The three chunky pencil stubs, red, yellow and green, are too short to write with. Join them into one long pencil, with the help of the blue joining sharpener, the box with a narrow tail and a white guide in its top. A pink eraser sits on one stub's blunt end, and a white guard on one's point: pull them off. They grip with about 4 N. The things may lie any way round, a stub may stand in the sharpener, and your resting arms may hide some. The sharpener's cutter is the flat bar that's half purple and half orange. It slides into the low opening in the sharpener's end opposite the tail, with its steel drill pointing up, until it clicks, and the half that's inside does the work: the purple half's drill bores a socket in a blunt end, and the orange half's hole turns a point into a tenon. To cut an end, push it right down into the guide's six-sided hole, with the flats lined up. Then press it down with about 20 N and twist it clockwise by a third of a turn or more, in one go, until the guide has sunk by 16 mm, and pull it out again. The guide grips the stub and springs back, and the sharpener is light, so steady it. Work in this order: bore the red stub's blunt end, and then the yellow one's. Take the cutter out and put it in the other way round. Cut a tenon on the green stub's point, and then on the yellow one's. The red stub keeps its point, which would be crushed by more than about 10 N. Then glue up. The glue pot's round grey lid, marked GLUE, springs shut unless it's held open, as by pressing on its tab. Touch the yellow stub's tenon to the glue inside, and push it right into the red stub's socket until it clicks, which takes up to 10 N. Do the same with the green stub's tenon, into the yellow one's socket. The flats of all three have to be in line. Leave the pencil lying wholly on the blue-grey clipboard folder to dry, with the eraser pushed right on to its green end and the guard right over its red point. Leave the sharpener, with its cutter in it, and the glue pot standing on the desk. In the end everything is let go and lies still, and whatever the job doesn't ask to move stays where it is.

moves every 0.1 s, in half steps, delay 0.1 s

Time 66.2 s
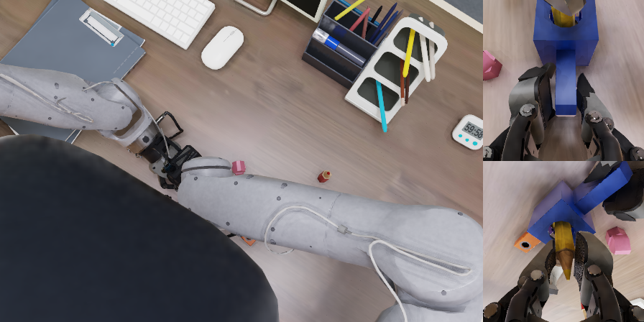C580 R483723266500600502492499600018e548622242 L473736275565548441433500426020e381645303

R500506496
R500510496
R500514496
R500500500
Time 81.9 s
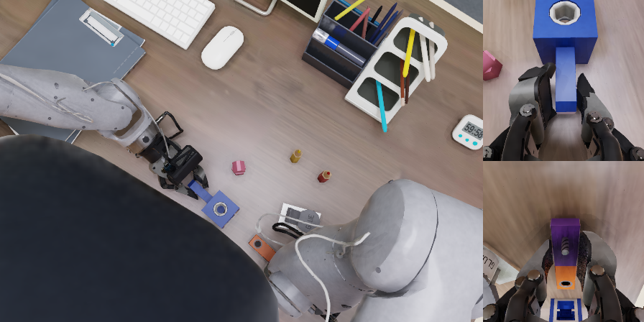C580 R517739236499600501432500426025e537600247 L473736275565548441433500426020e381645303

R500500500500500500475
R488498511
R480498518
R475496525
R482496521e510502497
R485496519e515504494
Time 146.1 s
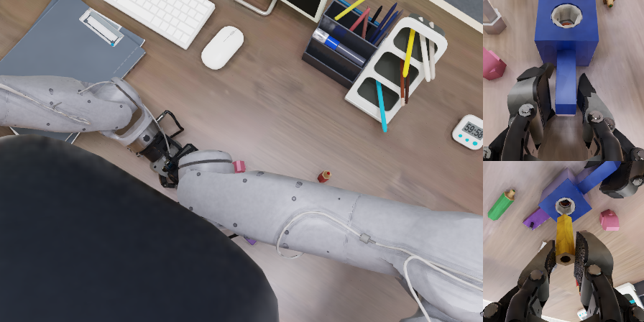C580 R486708265500600502483498599019e553614239 L473736275566548442434500425031e377649297

R538488495503486501490 L497466506499500498506
R539492492504478503490e543502461 L491438512
R550494491506476503490e552502449 L490420519
R530496493505488504490 L496444514
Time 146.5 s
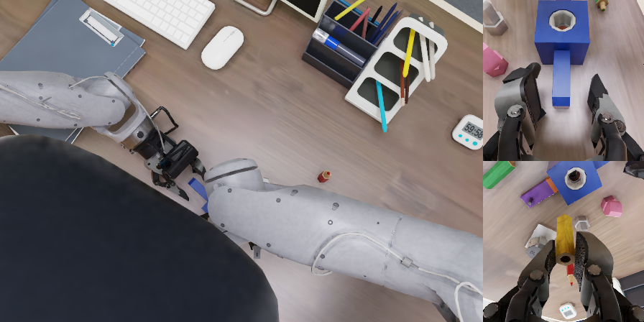C580 R494706264498600505468494595019e561611232 L471729276565548441434499425045e373645298

R542496489504482503490 L507444510495492503500
R558496489506468503490 L513432507489482508500
R550498491504480503490 L515440506491486505500
R552502488504480503490 L521466497490484507500
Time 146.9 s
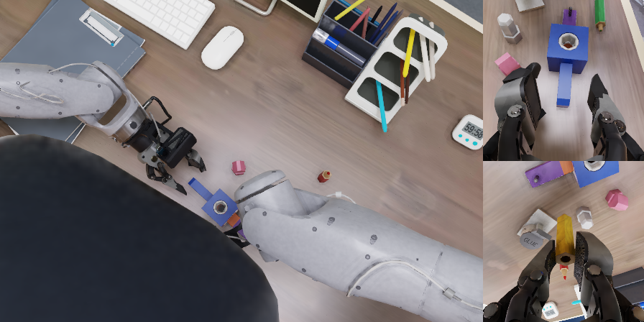C580 R503705262495600508453490588019e570611222 L471719278567549444440493421045e368639298

R561504487506468503490e538490432 L533478494484476513500
R547504486504482503490e524478453 L526480493488484507500
R552504488503482501490 L527488490489484508462
R561508487506468503490 L535492490484476513462
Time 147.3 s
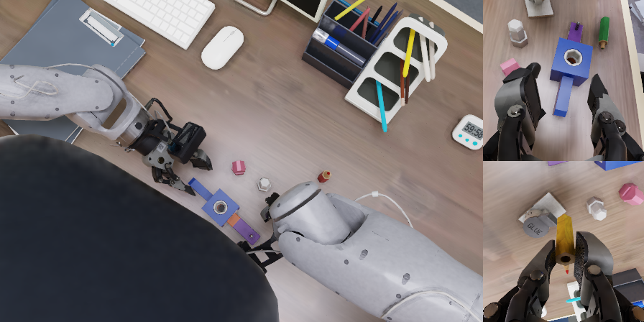C580 R513706260491599510439487578019e576609211 L475716278570550449452481414040e367638298

R552510488504480503490 L531488486486484508473
R553512485504480503490e507456467 L529492487486482508493
R562512489506470503490e502436470 L535494490484474513500
R561508490505478497490 L528490485487484509500
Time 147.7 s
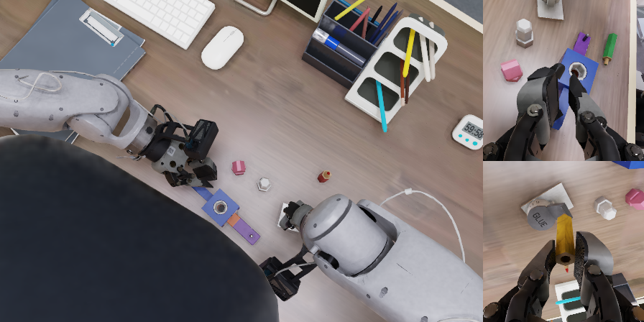C580 R522708257485598512425481564019e579606202 L481716276573552456468469410004e368640298

R561508492505480497490 L531490486486484508500
R561512487505470502490e499464473 L538494491483476511500
R556510490503480501490e498472480 L531490486488484507500
R558510489504478500490 L531490486489484508500
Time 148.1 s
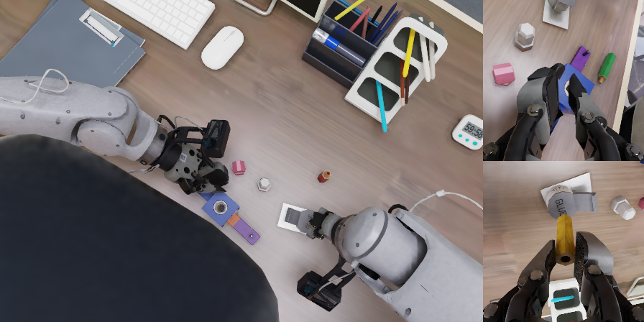C580 R533710255482598513415478548019e579599196 L486716274574555461484458411004e370642297

R564512488508468502490 L537494489484476513500
R558512489504480500490 L531488486486484508500
R529504498 L532490487486482508500
R505500502 L538494491483472514500
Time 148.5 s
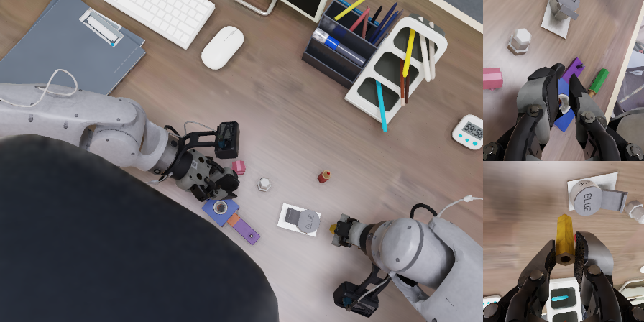C580 R543712253479597513409476534019e579596192 L491716272574558466500449414004e373646297

L546490480481472515500
L546490480481472515500
L549490480478470514500
L549490480478470514500
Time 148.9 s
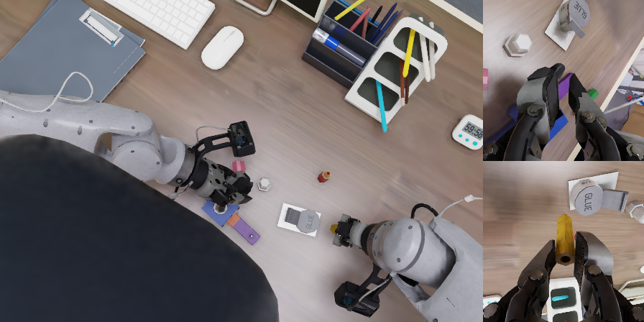C580 R543712253479597513409476534019e579596192 L498716269572564474526440424004e378651296

L548490483481472515500
L548490483481472515500
L548490483480470513500e545548469
L546492484480470513500e546550464
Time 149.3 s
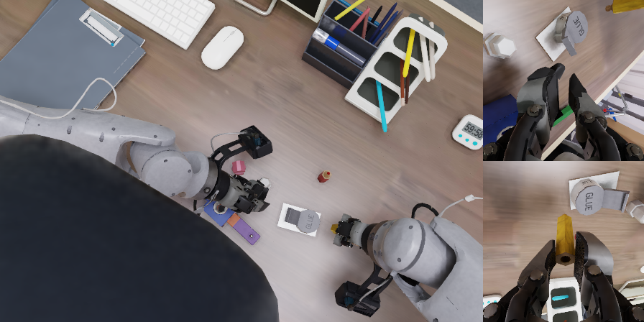C580 R543712253479597513409476534019e579596192 L506716266568570480548436440004e387659293

L546494484479470516500
L547494486480470518500
L533492494489482508500
L528496494490484507500
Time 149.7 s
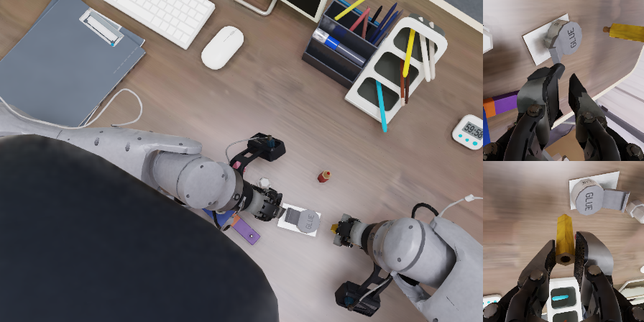C580 R543712253479597513409476534019e579596192 L514716262563576483566436460004e396667286

L524504498492480514500
L529498491491482512500
L519496497494490506500
L509506509503496510500e541454567
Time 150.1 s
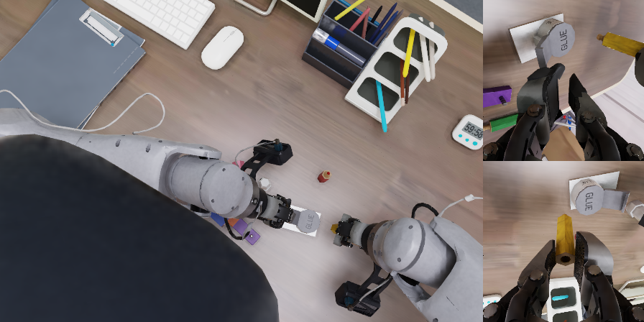C580 R543712253479597513409476533019e579596192 L518716260559579484575439473004e404669286

L507512508504496512500
L508510507506496511500
L508508502503496510500
L508506502502498508500
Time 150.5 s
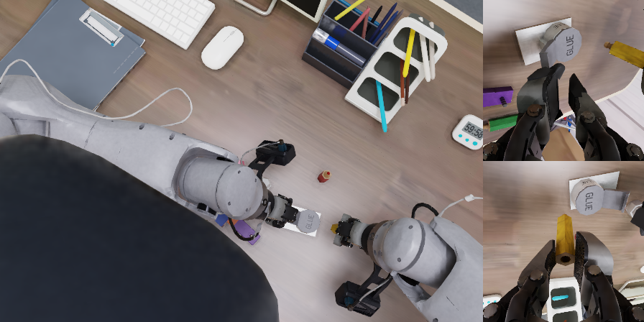C580 R543712253479597513409476533019e579596192 L519719260553584487580446476004e411662295

L509506504502498508500
L508506502502496508500e534474520
L506502503
L505498504
